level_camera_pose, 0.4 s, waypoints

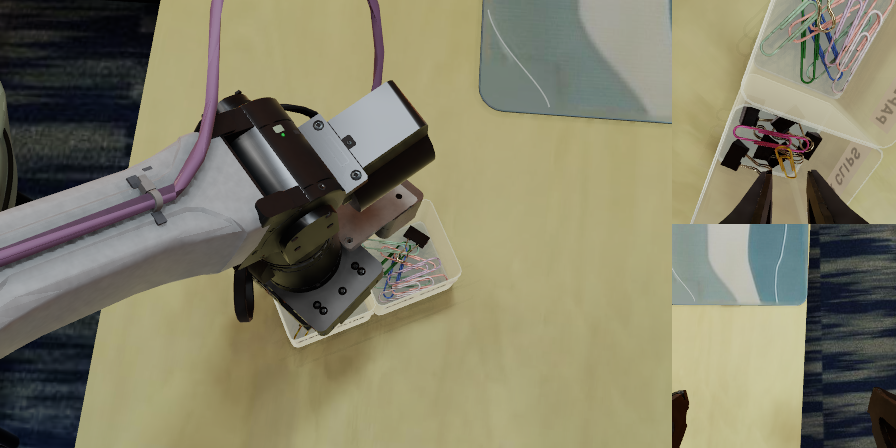R 359 484 197, 4 88 48, 100 -1 -6, 90. L -15 734 153, 12 99 -9, 72 -15 -68, 18. Camera 789, 0 96 27, 100 0 0
R590621299504588548600499494090 L496684288512599491572485432018

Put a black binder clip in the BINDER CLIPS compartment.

L496689288510599491571487431017
